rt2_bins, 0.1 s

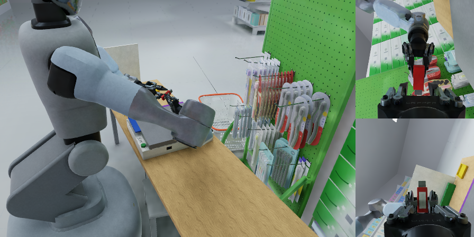R 406 92 646, -5 100 8, 33 10 -94, 22. L 419 111 653, 52 -85 10, 33 9 -94, 43. Camera -36 -909 1229, 38 75 -54, 89 -45 0

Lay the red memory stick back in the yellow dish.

0 128 128 128 128 128 128 255 128 127 128 128 128 128 151
